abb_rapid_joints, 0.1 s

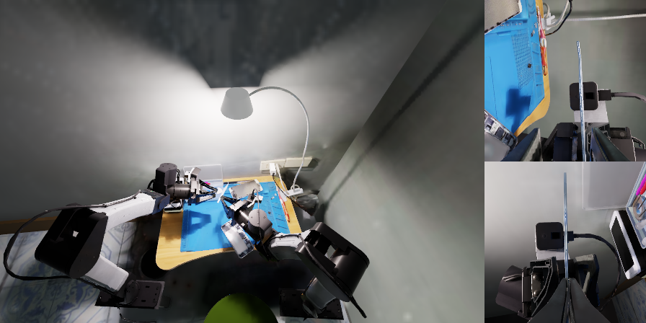R joints 48 97 28 65 1 99, 298 11 167, 69 72 -6, -15 6 -99, 1. L joints -18 94 46 15 58 -62, 324 58 161, 17 -95 -28, 5 -27 96, 34. Camera -57 -52 844, 62 0 -78, 4 -100 3
T_ROB_R: MoveAbsJ [47.8,96.6,28.3,64.7,1.3,98.5], vmax, fine, tool0;
T_ROB_R: g_MoveTo 1.3;
T_ROB_L: MoveAbsJ [-17.7,93.7,46.2,15.3,58.4,-61.9], vmax, fine, tool0;
T_ROB_L: g_MoveTo 33.9;

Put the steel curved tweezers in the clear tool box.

T_ROB_R: MoveAbsJ [48.2,96.8,28.1,67.6,2.7,99.3], vmax, fine, tool0;
T_ROB_R: g_MoveTo 0.0;
T_ROB_L: MoveAbsJ [-20.8,96.6,45.6,31.6,54.4,-76.5], vmax, fine, tool0;
T_ROB_L: g_MoveTo 34.2;
